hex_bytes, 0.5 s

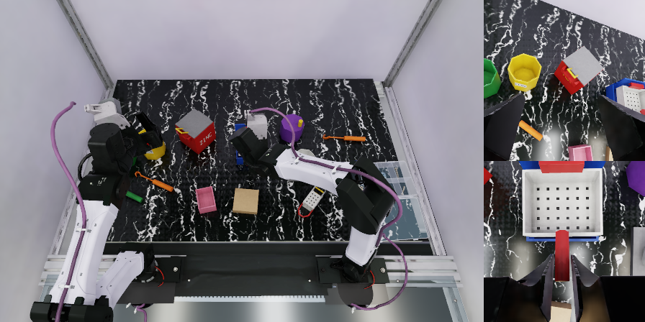R 29 847 522, -6 65 76, 100 0 8, 14. L -277 671 486, -2 32 95, 94 -31 12, 86. Camera 952, -1 86 51, 100 1 0

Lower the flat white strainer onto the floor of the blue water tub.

7448138807FA7DE7EDFFF800800800800800800000
